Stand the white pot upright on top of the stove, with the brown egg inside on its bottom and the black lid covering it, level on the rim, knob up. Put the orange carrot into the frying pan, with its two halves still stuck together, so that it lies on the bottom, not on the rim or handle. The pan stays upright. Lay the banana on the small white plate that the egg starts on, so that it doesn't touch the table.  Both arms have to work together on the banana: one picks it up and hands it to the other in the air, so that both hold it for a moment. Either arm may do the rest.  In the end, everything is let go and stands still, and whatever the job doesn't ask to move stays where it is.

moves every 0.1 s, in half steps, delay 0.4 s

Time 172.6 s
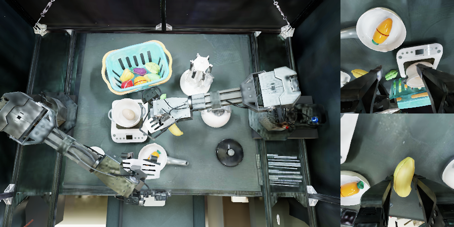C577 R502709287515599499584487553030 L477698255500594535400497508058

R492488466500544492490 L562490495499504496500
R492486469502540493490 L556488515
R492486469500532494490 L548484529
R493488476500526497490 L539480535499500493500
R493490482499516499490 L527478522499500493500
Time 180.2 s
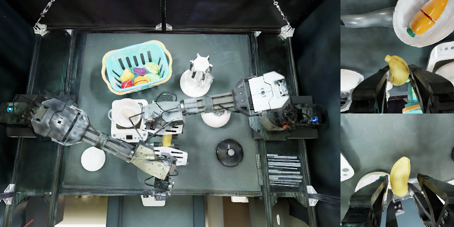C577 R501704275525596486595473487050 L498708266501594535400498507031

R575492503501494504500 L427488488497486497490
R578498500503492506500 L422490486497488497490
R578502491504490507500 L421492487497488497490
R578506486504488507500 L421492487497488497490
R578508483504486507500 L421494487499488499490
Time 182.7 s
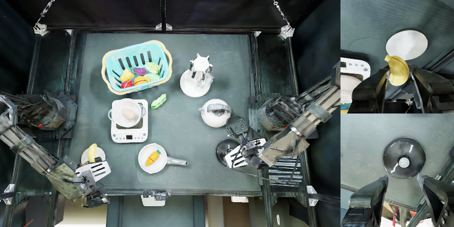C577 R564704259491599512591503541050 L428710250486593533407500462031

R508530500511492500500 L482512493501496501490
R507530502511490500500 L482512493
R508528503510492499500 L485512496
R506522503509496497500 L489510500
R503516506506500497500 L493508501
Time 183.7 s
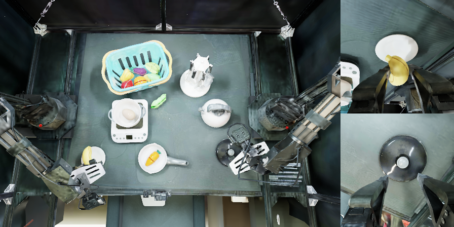C577 R566710257486597517586504552050 L423713248485593532409500458031

R501504501
hold
hold
hold
hold
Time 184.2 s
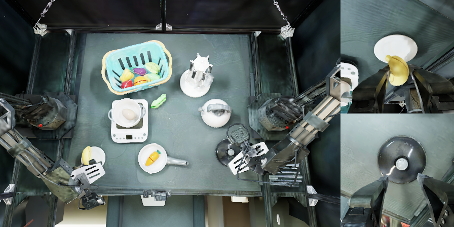C577 R567711258487597519586502552050 L423713248485593533409500458031

L501516499
L503528497
L501532499
L500530500
L501524499
L501520499
L500518500
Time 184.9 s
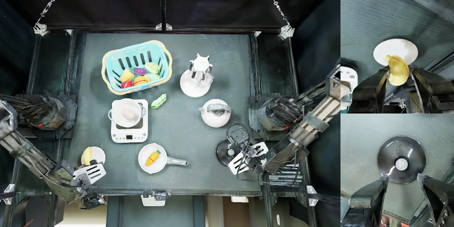C577 R567711258487597520586501552050 L423716248484593533409500458030

L500518500
L500518500
L500514503
L500508503
L500504503
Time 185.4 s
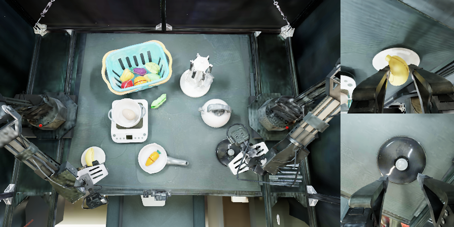C577 R567711258487597520586501552050 L423721247484593533409500458030

hold
hold
hold
hold
hold
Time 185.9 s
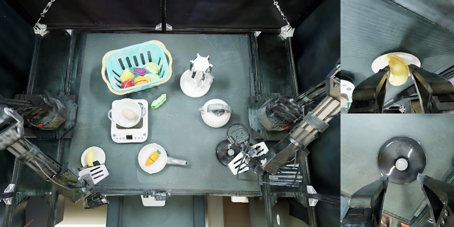C577 R567711258487597520586501552050 L423723247484593533409500458030

hold
hold
L501500501500498500521
L499500501500498500521
L499500501500500500518
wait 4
R496528507 L504482493
R490556515 L506466486
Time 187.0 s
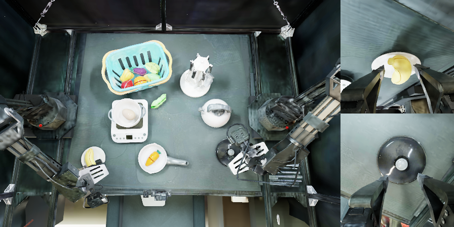C577 R567711258487597520586501552050 L423723247484593533409500458050

R487578521 L510452479
R487556518 L509460480
R494528511 L510450479
R497508506 L510442479
R499502504 L510438476
R499500504 L509444478
R499500504 L507460482
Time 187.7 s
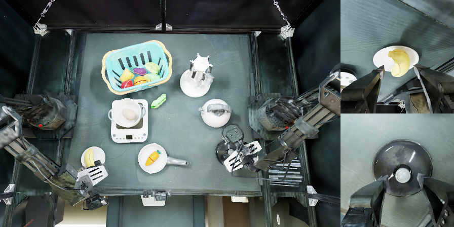C577 R565722260487597519585501553050 L423718246484592535409500458050

R499500504 L503470494
R497500503 L500474500
L499476504
L498478507
L496482510
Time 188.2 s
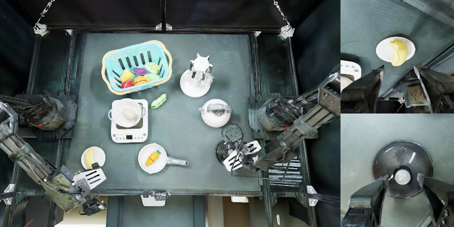C577 R565723261487597520585501552050 L424710244484592535409500458050

L494482511
L496482513
L497486508
L501492504
L503494503
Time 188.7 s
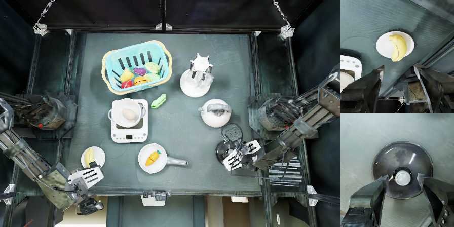C577 R565723261487597520585501552050 L424706245485593534409500458050

L503494503
L504494501
L504494501
L501496501
L501496499
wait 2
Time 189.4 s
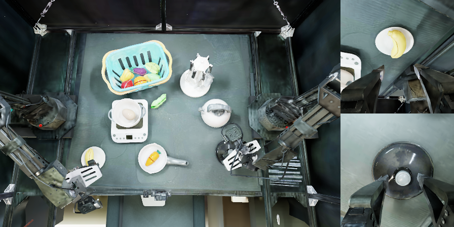C577 R565723261487597520586501552050 L423705247485593534409500458050

hold
R500500500500500500460
R500500500500500500460
R501500499500500500464
R500500500500500500476
R501500501500500500476
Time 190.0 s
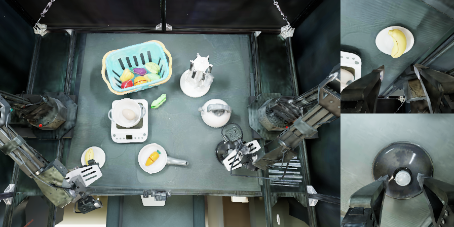C577 R565723261487597520586501552043 L423704247485593533409500458050

R501500501500500500476
R500464500
R500428500
R499394499
R496374493
R492368494497496500490
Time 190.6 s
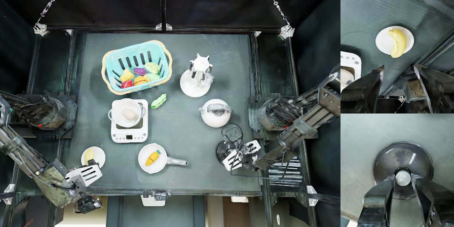C577 R565722261487597520586501552025 L423704247485593533409500458050

R489366497497494500490
R466398505497488500490
R446430513497482500490
R429456519497480500490
R422466520497480500490
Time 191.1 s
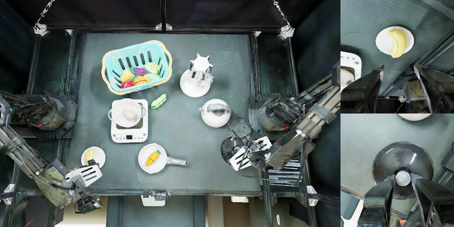C577 R565699262487597520585501553025 L423704247485593533409500458050

R418476521496480501490
R418480521496480501490
R416482520496478501490
R416484520496478501490
R415484521496478501490
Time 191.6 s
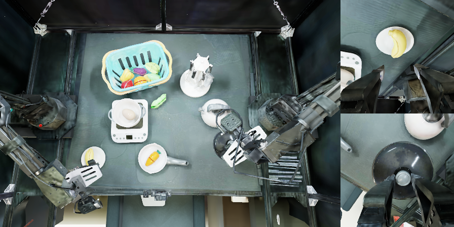C577 R554687267486597518576499564025 L423704247485593533409500458050

R413486523496480504490
R413486523496480504490
R415488524497480503490
R413488523496478504490
R413488523496478504490
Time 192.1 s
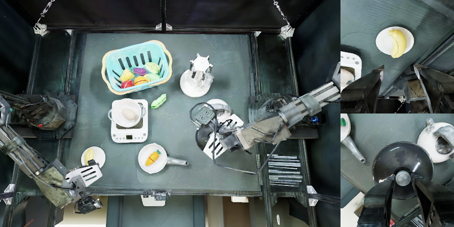C577 R537686273485598514564499577025 L423704247485593533409500458050

R413488523497478506490
R412488524497478506490
R410486525496480507490
R410486525496480507490
R412488527498480507490
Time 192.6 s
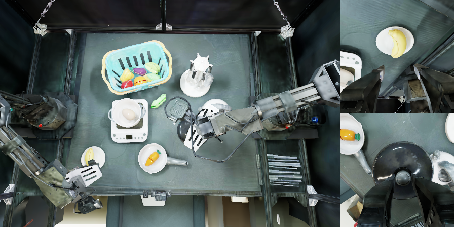C577 R522685278484598511552499585025 L423704247485593533409500458050

R410488525498478507490
R413488525497478508490
R413486525497478508490
R412486524497478508490
R413486525497478508490
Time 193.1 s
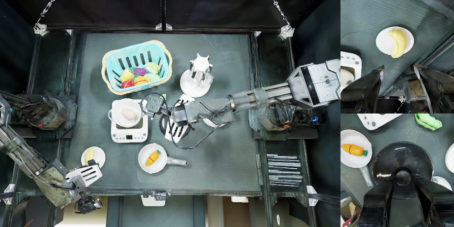C577 R506686284482598508537500593025 L423704247485593533409500458050

R415486527498478507490
R413486525497478508490
R439482517497486508490
R445480515498490510490
R446482513498488510490
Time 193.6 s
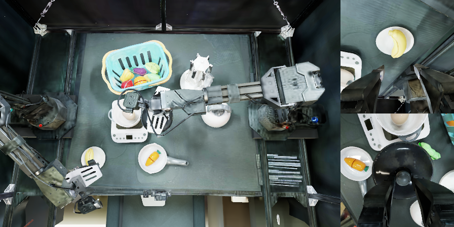C577 R487688291480598504519500598025 L423704247485593533409500458050

R446482513498486510490
R460480511498490510490
R466480511498492510490
R467480507500492508490
R469482505500492508490
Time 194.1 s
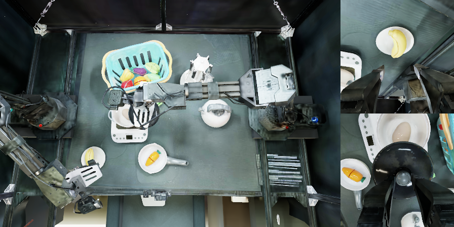C577 R475690295479598501508501600025 L423704247485593533409500458050

R472480505500494508490
R473478504498494510490
R474480505497494508490
R474480505497494508490
R476478507498494510490
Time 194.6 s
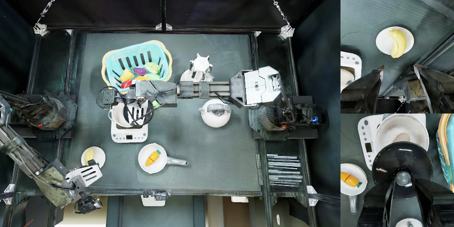C577 R470692297479598500502500600025 L423704247485593533409500458050

R482472504498496510490
R486472500500498508490
R486470500498498510490
R490472498500498508490
R490470498500498508490
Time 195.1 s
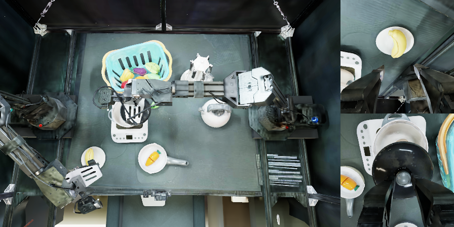C577 R467694298479598499499501600025 L423704247485593533409500458050

R492472500500500508490
R493476498498500507490
R496478499
R497484500
R499492501
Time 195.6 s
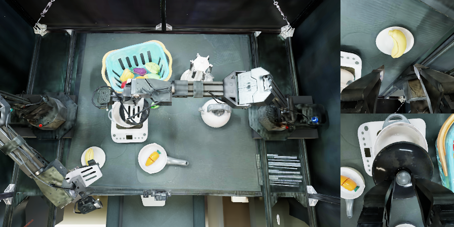C577 R466693298478597499498501600025 L423704247485593533409500458050

hold
hold
hold
hold
hold
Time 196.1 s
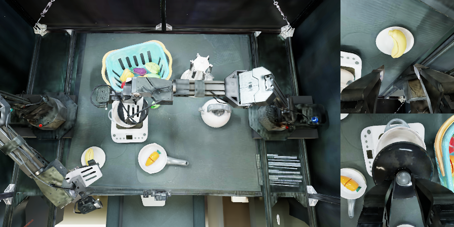C577 R466691298475597498498501600025 L423704247485593533409500458050

R480508500501500496490
R463516499502500493490
R459534495503500489490
R465542495502500487490
R477532494502500490490
R490536493502500493490
R499534493
R502538493
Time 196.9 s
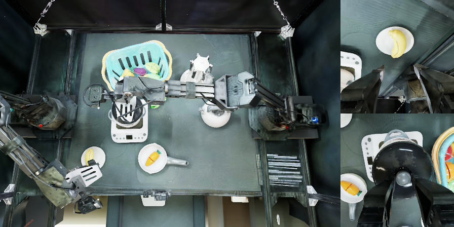C577 R459690299476597499498501600025 L423704247485593533409500458050

R503536492
R504524490
R504520490
R504518493
R503514492
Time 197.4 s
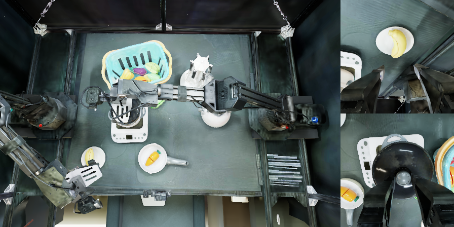C577 R457696299479598500498500600025 L423704247485593533409500458050

R504508490
R504506490
R506504492
R504504493
R504504490
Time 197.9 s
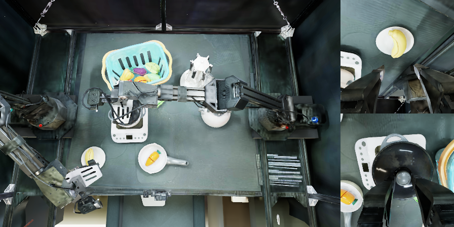C577 R457699299479598500498500600025 L423704247485593533409500458050

R504506490
R503504492
R502504493
R500502497
hold
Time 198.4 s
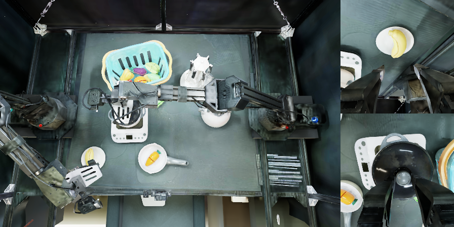C577 R457699299479598500499500600025 L423704247485593533409500458050

R500502497
hold
hold
hold
R499502501500500500518
R499502499500498500518
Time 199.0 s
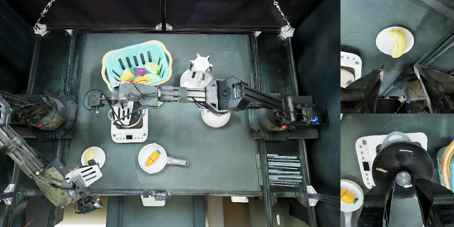C577 R458699298480598500498500600025 L423704247485593533409500458050

R499504501500500500515
hold
hold
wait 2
R511468503
R524434502
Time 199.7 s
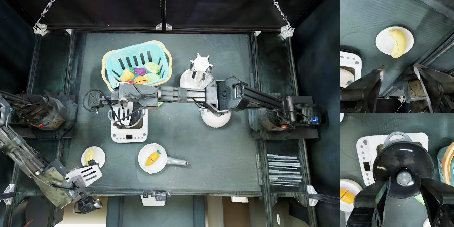C577 R458699298480598500498500600041 L423704247485593533409500458050

R545418504
R559414504
R571426504
R573438504
R549462505
R527482502
R511496503
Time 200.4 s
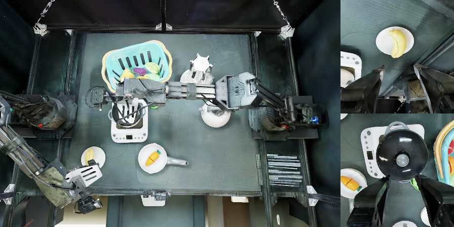C577 R465688298480598500498500600041 L423704247485593533409500458050

R508498503
R508496503
R508496503
R504496501
R503498503
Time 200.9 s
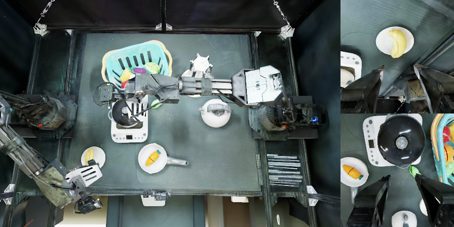C577 R472683298479598500498500600041 L423704247485593533409500458050

hold
hold
hold
hold
hold
